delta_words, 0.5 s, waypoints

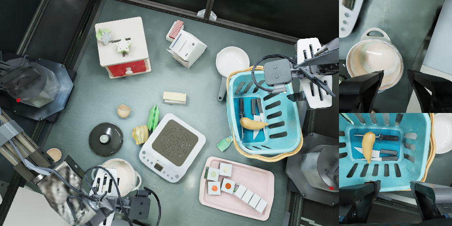R 313 526 197, -1 100 8, -9 -9 99, 46. L -161 644 -81, -1 100 2, -10 1 -100, 43. Camera 719, 1 97 23, 100 -1 0

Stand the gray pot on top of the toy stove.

R right 0 tipaway 0 open 1 L right 2 down 3 near 13 tipnear 1 tipright 1 open 1
